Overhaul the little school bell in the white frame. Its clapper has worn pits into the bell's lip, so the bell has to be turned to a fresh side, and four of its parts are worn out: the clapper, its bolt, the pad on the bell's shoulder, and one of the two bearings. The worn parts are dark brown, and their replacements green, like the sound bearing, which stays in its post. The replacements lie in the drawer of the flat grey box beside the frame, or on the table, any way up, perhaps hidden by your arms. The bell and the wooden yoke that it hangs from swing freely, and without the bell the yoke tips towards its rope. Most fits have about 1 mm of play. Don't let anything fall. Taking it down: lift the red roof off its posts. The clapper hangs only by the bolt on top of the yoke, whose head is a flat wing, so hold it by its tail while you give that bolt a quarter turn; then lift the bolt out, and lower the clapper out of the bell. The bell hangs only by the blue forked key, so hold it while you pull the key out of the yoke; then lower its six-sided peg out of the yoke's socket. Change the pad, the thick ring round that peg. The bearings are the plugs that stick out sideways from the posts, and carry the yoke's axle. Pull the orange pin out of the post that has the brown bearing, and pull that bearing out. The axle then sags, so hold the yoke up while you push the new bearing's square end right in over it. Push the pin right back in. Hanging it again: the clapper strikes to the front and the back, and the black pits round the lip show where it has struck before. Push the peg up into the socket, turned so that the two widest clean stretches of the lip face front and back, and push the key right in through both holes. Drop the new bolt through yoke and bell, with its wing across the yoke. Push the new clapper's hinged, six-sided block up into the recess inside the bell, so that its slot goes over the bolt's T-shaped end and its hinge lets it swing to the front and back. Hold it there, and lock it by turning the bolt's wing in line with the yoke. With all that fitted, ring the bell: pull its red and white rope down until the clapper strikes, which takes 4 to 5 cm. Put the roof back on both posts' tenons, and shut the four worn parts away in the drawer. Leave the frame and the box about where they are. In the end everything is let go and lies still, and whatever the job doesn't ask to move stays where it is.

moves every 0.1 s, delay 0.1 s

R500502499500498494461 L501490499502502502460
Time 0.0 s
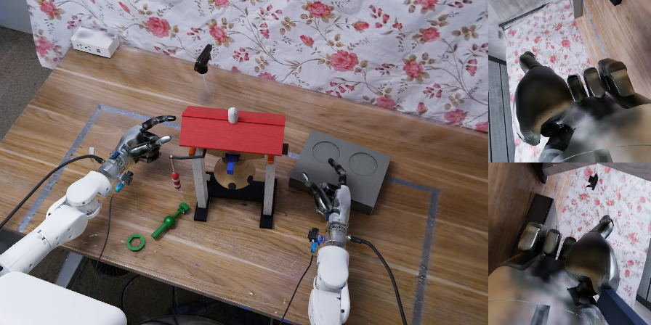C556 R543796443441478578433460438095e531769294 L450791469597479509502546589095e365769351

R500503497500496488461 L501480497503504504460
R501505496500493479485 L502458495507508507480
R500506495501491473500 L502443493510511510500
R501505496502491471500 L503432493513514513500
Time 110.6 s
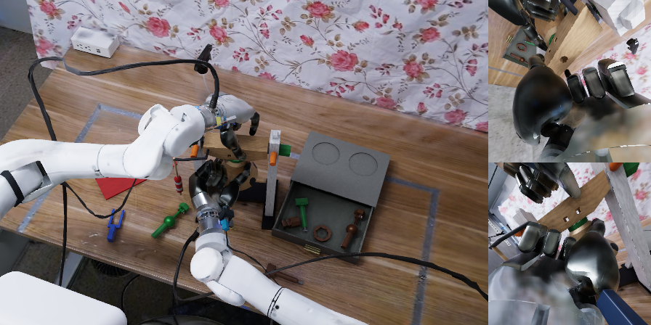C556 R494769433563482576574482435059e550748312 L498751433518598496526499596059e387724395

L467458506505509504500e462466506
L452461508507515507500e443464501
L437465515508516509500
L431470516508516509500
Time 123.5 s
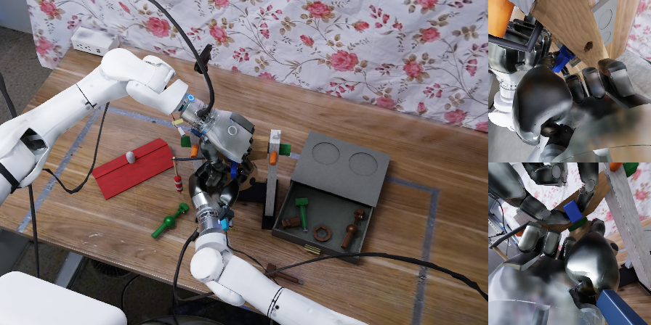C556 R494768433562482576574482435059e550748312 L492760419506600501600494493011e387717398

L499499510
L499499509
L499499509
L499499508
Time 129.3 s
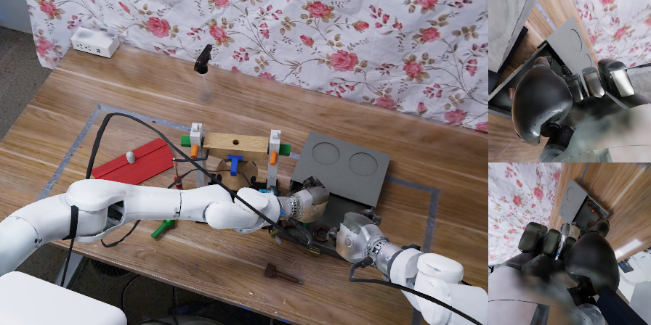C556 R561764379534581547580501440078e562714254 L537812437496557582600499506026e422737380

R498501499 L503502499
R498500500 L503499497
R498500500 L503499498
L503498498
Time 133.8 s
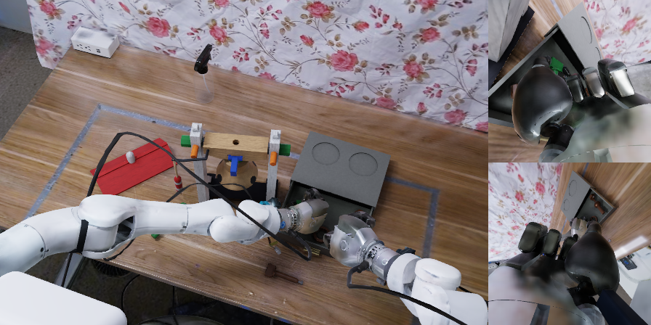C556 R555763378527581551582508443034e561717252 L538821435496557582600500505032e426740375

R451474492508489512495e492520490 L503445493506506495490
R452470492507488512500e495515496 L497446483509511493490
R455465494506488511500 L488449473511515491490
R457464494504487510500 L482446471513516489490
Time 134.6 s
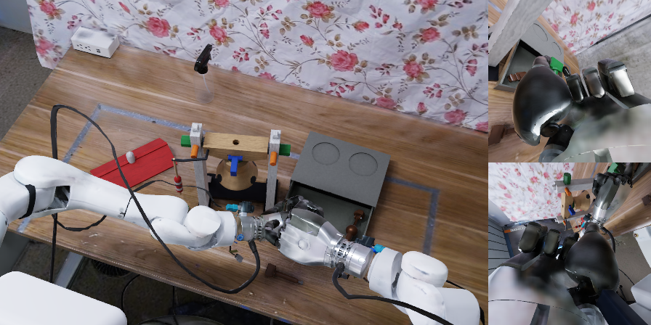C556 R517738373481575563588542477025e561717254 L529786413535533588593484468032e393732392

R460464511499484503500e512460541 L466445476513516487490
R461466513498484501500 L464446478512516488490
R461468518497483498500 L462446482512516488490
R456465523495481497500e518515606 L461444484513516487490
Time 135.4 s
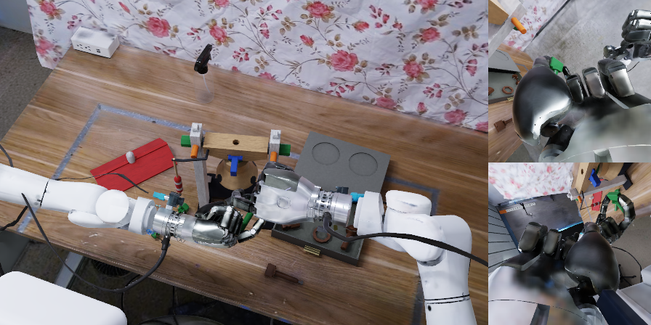C556 R501722382459574554586551495025e568714282 L502747392578487561558477421032e355720388

R433466519495472484500e494449617 L456447503515517487490e477490487
R446474511496478484500e494445587 L456449505515518487490
R463483505497484486500e495449555 L464458508513515489490
R481491502499492490500e497461526 L471463509512513490490
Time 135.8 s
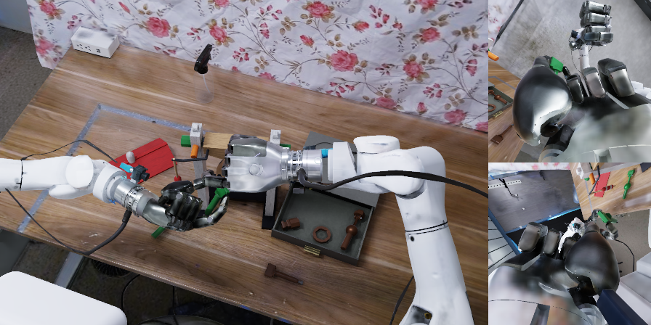C556 R486714387454578542588545512025e568709306 L485729390587465535532485406032e347716384

R496498502500498496500 L482474506508509493490
R502501501 L490481504506506496490
Re502492496 L496488500504504498490
Re502492495 L499491499503502498490
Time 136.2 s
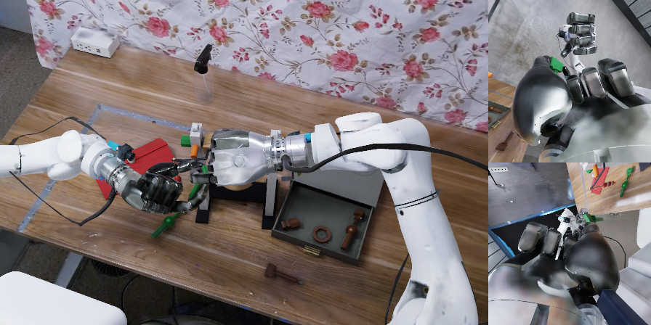C556 R483712388456581539590540517025e567701312 L478721392587457522520491402032e348714385

R502501501 L500494498
L500494498
L500495499
L500495498
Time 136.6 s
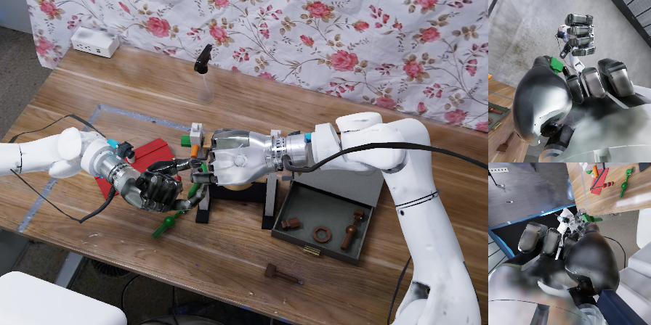C556 R483712388457581539590540516025e568700311 L478721392587456521519492402032e348714385

L500496499
L500497499
L500498500
hold
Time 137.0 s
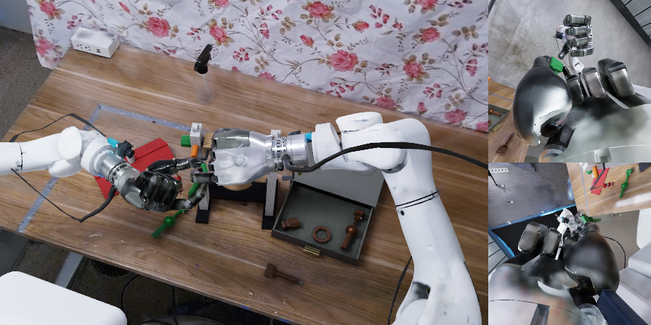C556 R483712388457581539590540516025e568699311 L478720392587455520519492402032e349714385

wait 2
R498505502501498500500
R496510503503496501500
R494513504503496501500
R493512504502497501500e500501501
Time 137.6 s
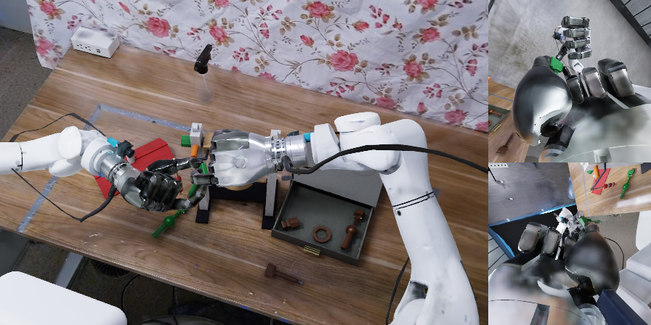C556 R482715389456580540590540520025e567701312 L478720392587455520519493402032e349714385

R493511505e500498501
R494512505
R495511504
R494509503
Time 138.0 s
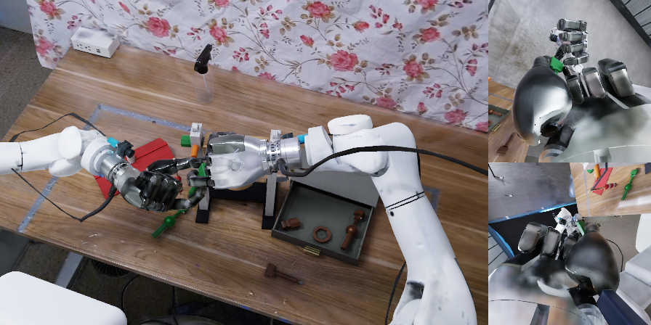C556 R480719391454579540589540522025e567701312 L478720392587455520519493402032e349714385

R497506502
R498503500
hold
hold
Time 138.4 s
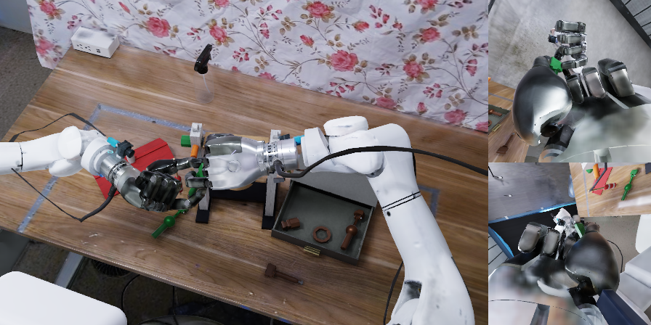C556 R479721391454579540589540522025e567702313 L478720392587455520519493402032e349714385

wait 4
R500499500500500500475
R500499500500500500475
hold
hold
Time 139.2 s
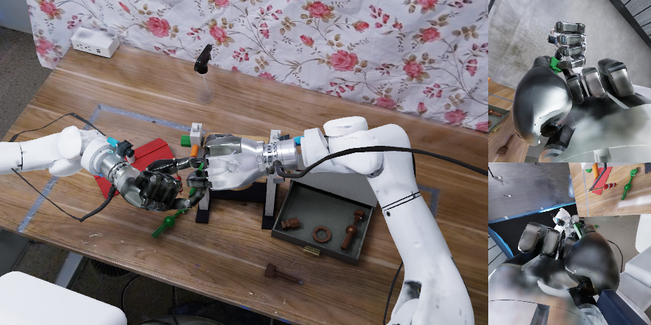C556 R479721391454579540589540522006e567702313 L478720392587455520519493402032e349714385

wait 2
L500500500500500500520
L500500500500500500520
L492505497500500500513
L483509495
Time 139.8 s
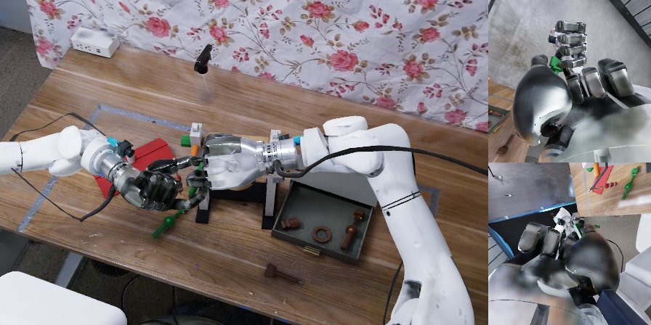C556 R479720391454579540589540522006e567702313 L477720392587454520519493402046e348714385

L477518494499499501500
L475522495498498502500
Re501493498 L490535498494494507500
Re501493497 L506546501491490511500
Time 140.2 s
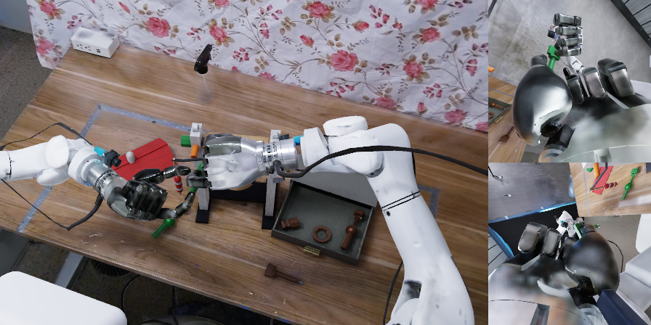C556 R479720391454579540589540522006e567702313 L470727390588457522521492403047e344715381

R503502508500502497497 L511556500487488515500
R505503516500504496497 L510561499486488518500
R510502530501508492497 L503564497485489521500
R514503539502511489497 L497562497485490523500
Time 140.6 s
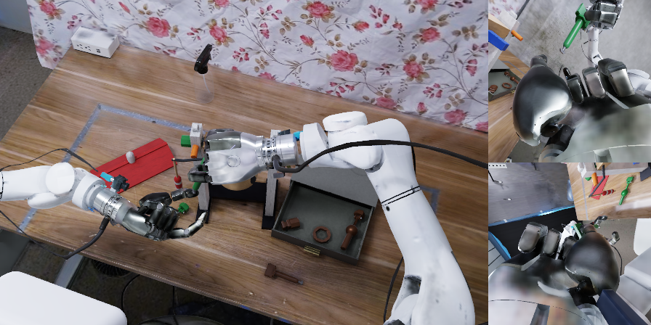C556 R481721396460581542592536519006e566699315 L474749391589483542539483409047e339716377

R515501544503511488497 L490558497486491525500
R515501544503511488497e492476518 L485553499487492525500
R515502544502512488497e490474517 L480547501488493526500
R516502544502512488497 L477544502489494526500
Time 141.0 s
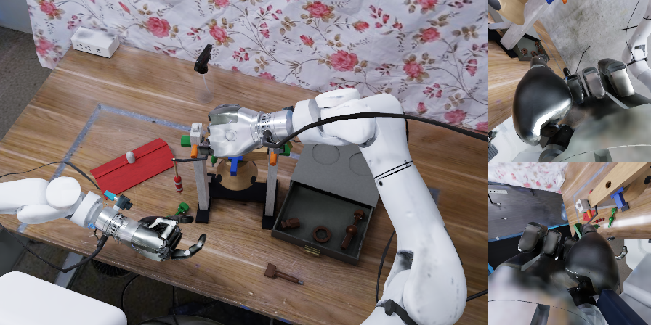C556 R487722413481584550598519504006e563694322 L470774390582524552556483419047e335714372

R515503542502511489497 L475538505490494526500
R514503540502510489497 L473537507490494527500
R511507529501508492497 L473533511491495527500
R508511519501505494497e495488504 L474530515491495526500
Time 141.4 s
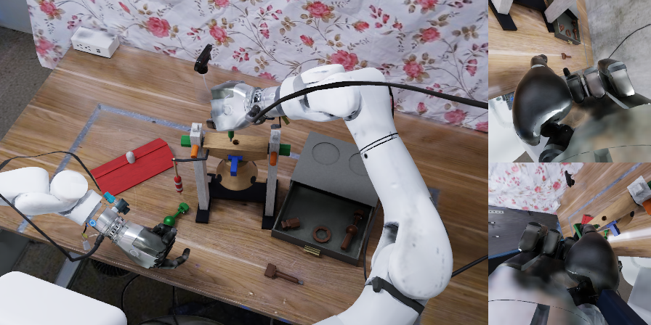C556 R492724429502584554599505490006e558688330 L459793391560562551568494427047e335709373

R505514508500503497497e501492497 L475529522491495526500e525494527
R503514501 L476529526490495526500
R503510499 L480528530489494525500
R502505500 L482528532488494525500
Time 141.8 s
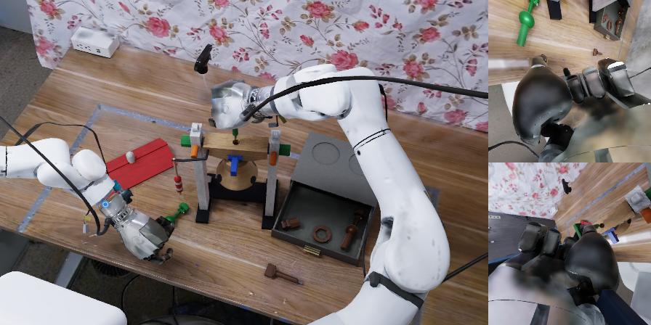C556 R493728433506584554599501487006e558686331 L447806399528586542573509433047e345707383

R502502500 L489522535489494521500
R502501500e502492495 L494518533490495517500
R502501500e502491495 L499512524493496511500
R503500500 L501509515496498507500
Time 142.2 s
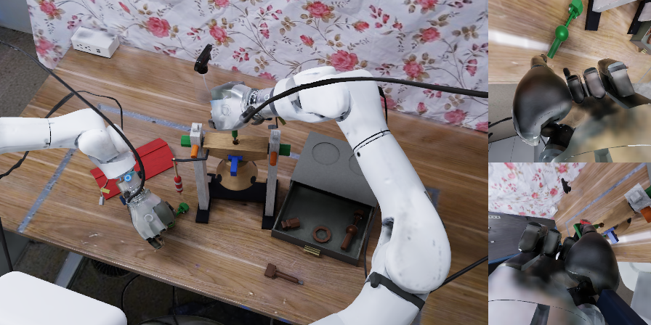C556 R493729432506584554599501487006e558685330 L441814411500596528575519437047e364707395

L501505504498499503500
L500503501
hold
hold
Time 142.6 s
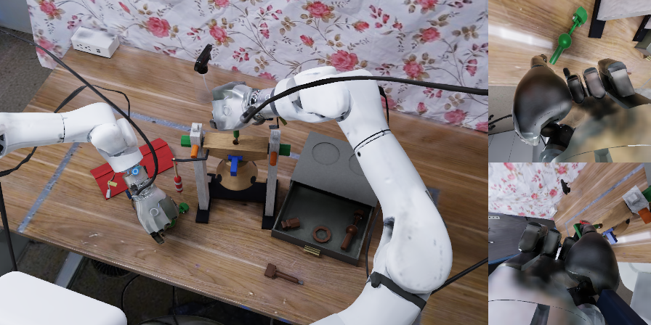C556 R494729432507584554599501486006e558684330 L441816413495596526575521437047e370707397

hold
hold
hold
hold
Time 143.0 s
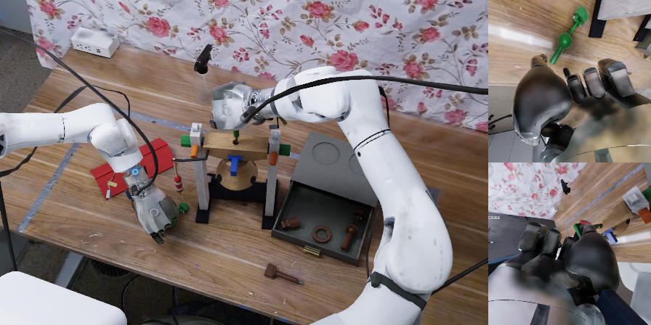C556 R494729432507584554599501486006e558684329 L441816413495596526575521437047e370708397

R500503501499498502497 L500506500501500501481
R501505501498496503497 L501512501502499502481
R502510502498498502497 L501516500501500501492
R501512501 L501517499
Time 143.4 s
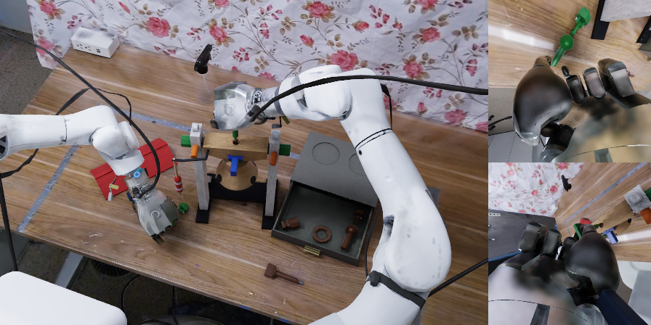C556 R494729433503585553599503489006e558684330 L441819414493596527575523438029e371709397

R500513500 L500516499
R500513500 L500516498
R501514500 L500513499
R501516501e502503498 L499511499
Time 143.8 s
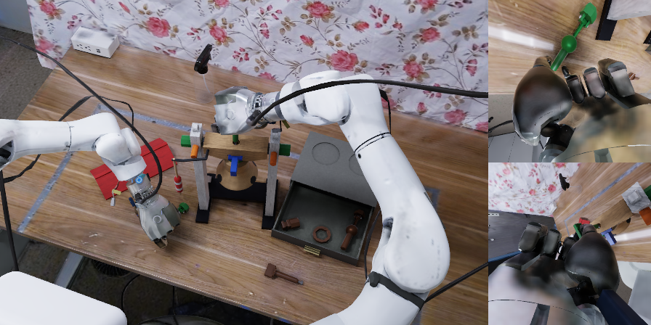C556 R494734433502585553599504490006e558686330 L441824414494596528575523438029e372712397

R501519501e502504498 L500506499
R501521500 L500503499
R501520500
R501517500
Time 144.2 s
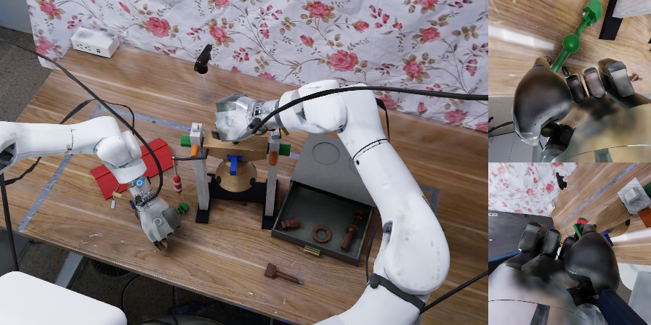C556 R494740433502585553599504490006e559688330 L441826413494596527575523438029e373713396

R501510500
R501504500
hold
hold
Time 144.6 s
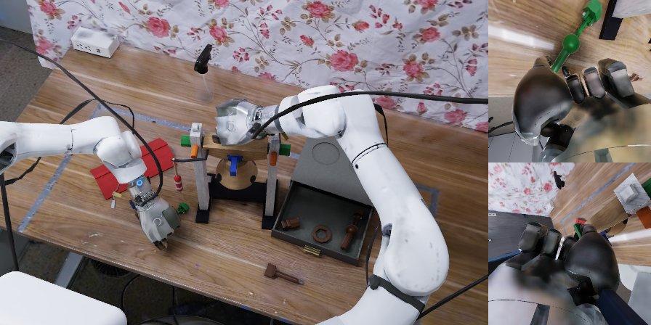C556 R494743433502585553599504490006e559690330 L441826413494596527575523438029e373713396

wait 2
R500507501499500499518 L500500500500500500478
R500512501498500498518 L500500500500500500478
R499516501497500497512 L500500501500499501494
R499515501497500497500
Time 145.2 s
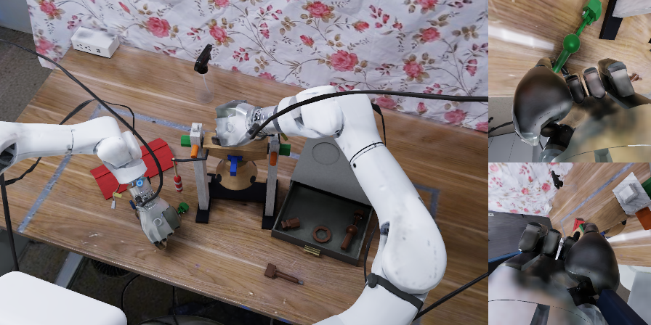C556 R494746434504586551599502490018e558690331 L441826413494596527575523438013e373713397

R499509501
R500504500
L499500500500500500504
hold
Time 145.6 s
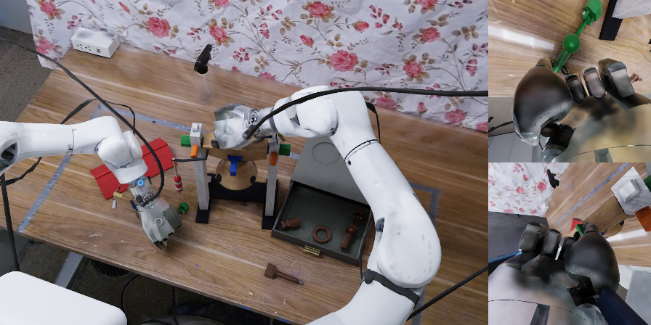C556 R494748434506587550599500489019e557690332 L442826413493596527575523438013e373713397

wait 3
R499501500499500500480 L500491499
R499501500499500500480 L500482497
L502469497
L502462497502500499500
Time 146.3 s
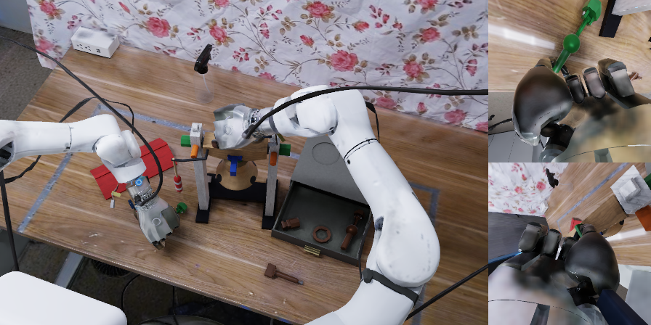C556 R493749434506587549599500489006e557690333 L441823412492596527575523438013e371711396

L505470494506497497500
L507481490510495496500
L509492483517492494500
L513498478522489492500
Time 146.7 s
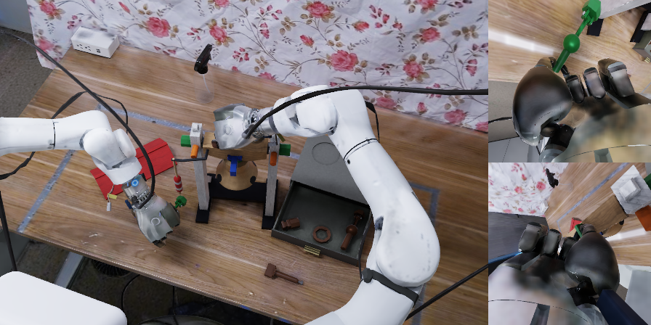C556 R493749434506587549599499489006e557690333 L443814410493592538579528445013e362708394

L517500476522488491500
L521502478522488490500
L532502482521489489500
L540504482519489489500
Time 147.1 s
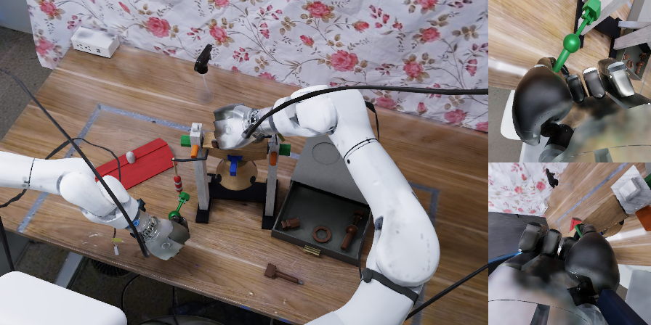C556 R493749434506587549599499489006e557690333 L451813406494574567590533472013e352714387

L550505484517490489500
L556506482515491489500e542554501
L558506483513492490500e550555497
L559507483511492490500
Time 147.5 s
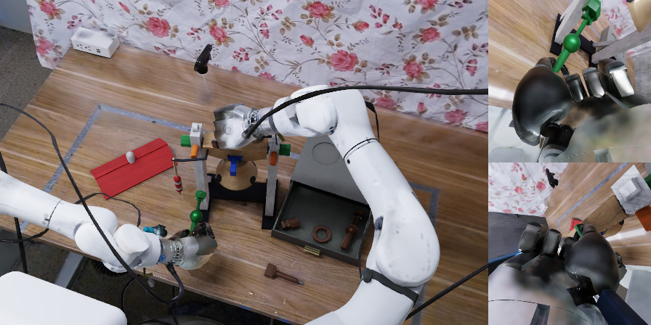C556 R493749434506587549599499489006e557690333 L468812406491553585597524495013e363730387

L553506484509494491500
L548505485507495493500
L534503489504497495500
L526501492502498496500
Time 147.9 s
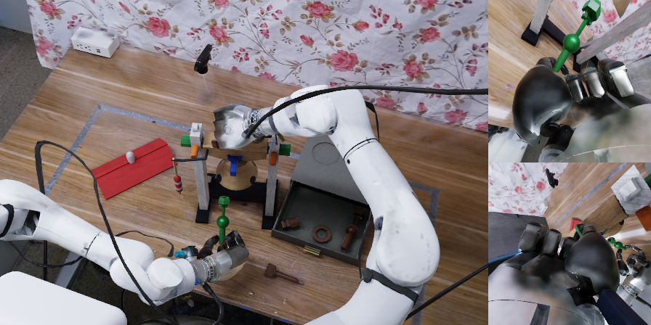C556 R493749434506587549599499489006e556690333 L486814403488542590599514507013e380745385

L513500496
L506499498
L502498499
L502498500
